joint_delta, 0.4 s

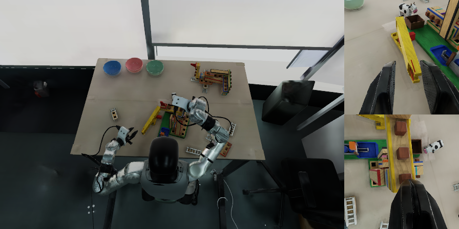R joints -115 -57 59 0 32 75 71, 325 -67 284, 38 37 -85, 92 -28 29, 0. L joints 23 56 29 -31 -52 24 -30, 256 198 133, 79 -54 -30, -57 -82 1, 27. Camera -180 -18 1139, 48 0 -88, 4 -100 2

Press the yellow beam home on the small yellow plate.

R516501506497506500503500 L500500500500500500500501
